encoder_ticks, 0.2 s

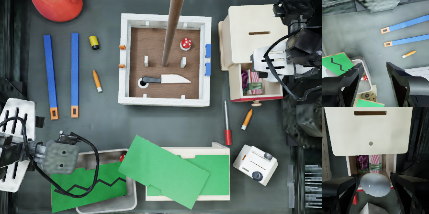R joints -28 -21 37 -3 77 62, 105 -276 152, 2 -9 -100, 4 -99 9, 50. L joints -13 -22 26 -1 85 -4, -50 243 208, 0 0 -100, 98 -17 0, 42. Camera -2 3 701, 3 -3 -100, 0 -100 3
1729,1803,2466,2017,2928,2750,50,1897,1799,2340,2042,3020,2005,42

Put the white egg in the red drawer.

1738,1814,2481,2016,2915,2758,40,1897,1799,2340,2042,3020,2005,42
